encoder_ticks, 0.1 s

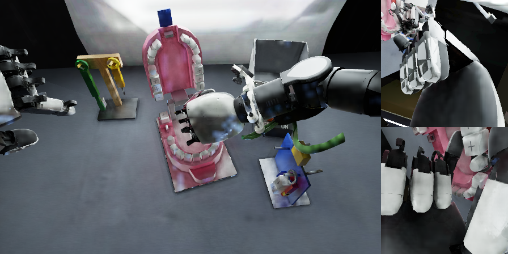R joints -29 -91 99 -99 46 -44, 516 14 48, 25 4 -97, 21 -98 2, 32, tips 38 101 70, 40 45 76, 25 72 4, 39 72 -9, 54 69 -26. L joints 73 -30 65 26 -82 54, 405 273 206, -1 -39 -92, 34 -87 37, 55, tips 28 -110 71, 31 -32 74, 17 -69 6, 32 -69 -7, 46 -70 -20. Camera 180 42 485, 59 3 -81, -1 -100 -5
1723,1017,3179,926,2567,1552,32,38,101,70,40,45,76,25,72,4,39,72,-9,54,69,-26,2884,1704,2791,2347,1117,2662,55,28,-110,71,31,-32,74,17,-69,6,32,-69,-7,46,-70,-20

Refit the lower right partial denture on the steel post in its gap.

1779,975,3217,771,2542,1762,52,38,105,70,40,40,78,25,72,4,39,72,-9,54,69,-26,2884,1704,2791,2347,1117,2662,59,28,-109,71,31,-32,74,17,-69,6,32,-69,-7,46,-70,-20
